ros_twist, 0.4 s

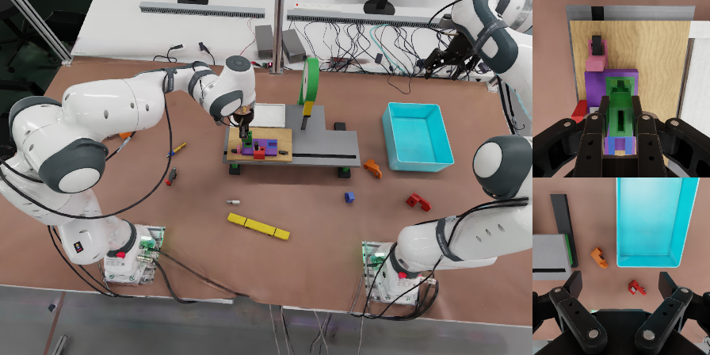R 549 -569 427, -8 -1 -100, 3 -100 0, 87. L 411 92 230, 1 1 -100, 100 4 1, 23. Camera -163 -22 1113, 41 2 -91, 7 -100 1

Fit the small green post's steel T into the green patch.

right_twist: {linear: {x: 0.000, y: 0.000, z: 0.000}, angular: {x: 0.00, y: 0.00, z: 0.00}}
right_gripper: {position: 0.088}
left_twist: {linear: {x: -0.001, y: 0.001, z: -0.002}, angular: {x: 0.00, y: 0.00, z: 0.00}}
left_gripper: {position: 0.001}
